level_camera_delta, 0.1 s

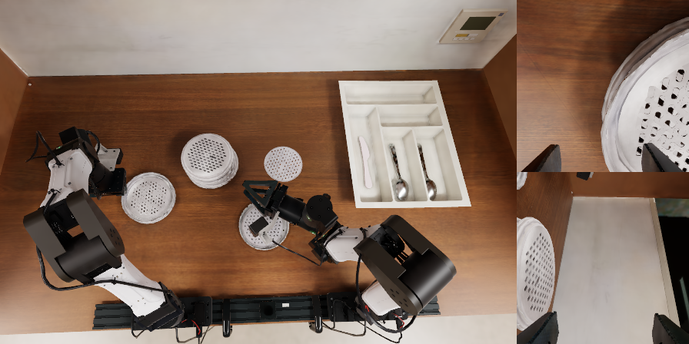R -10 751 245, -89 2 46, -2 -100 2, 49. L -382 871 276, 0 100 1, 100 0 6, 42. Camera 931, 2 93 36, 100 -2 0

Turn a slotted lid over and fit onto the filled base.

R500499500500500500501 L505517493498500498499
